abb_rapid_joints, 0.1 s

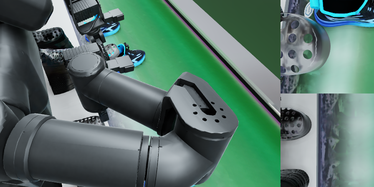R joints 87 -148 -75 -156 -168 -35 -83, 169 -40 207, 0 0 -100, 0 -100 0, 108. L joints 98 99 84 -148 155 14 81, 253 223 189, 11 3 -99, 13 -99 -1, 87. Camera 153 -413 793, 23 54 -81, 92 -40 0
T_ROB_R: MoveAbsJ [87.1,-147.7,-74.6,-155.9,-167.9,-35.1,-82.8], vmax, fine, tool0;
T_ROB_R: g_MoveTo 108.0;
T_ROB_L: MoveAbsJ [97.9,98.6,83.7,-148.4,154.8,13.9,81.4], vmax, fine, tool0;
T_ROB_L: g_MoveTo 86.9;

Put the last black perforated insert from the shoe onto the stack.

T_ROB_R: MoveAbsJ [83.2,-142.4,-74.1,-156.4,-169.5,-30.2,-81.2], vmax, fine, tool0;
T_ROB_L: MoveAbsJ [98.2,105.2,83.3,-150.9,157.0,7.0,84.5], vmax, fine, tool0;
T_ROB_L: g_MoveTo 59.6;
